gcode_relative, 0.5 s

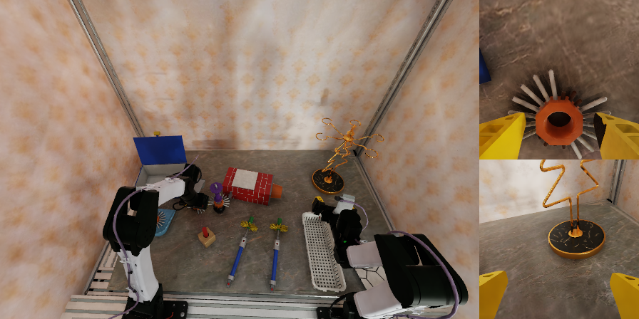R 368 -316 109, 96 -12 -25, -16 -98 -13, 93. L 398 243 22, 27 -4 -96, -15 -99 0, 62. Camera -86 24 823, 69 3 -72, 4 -100 -1

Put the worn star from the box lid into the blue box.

T2 G91 G1 X0.1 Y-0.1 Z0.4 A-0.3 B0.1 C0.5 S30.6
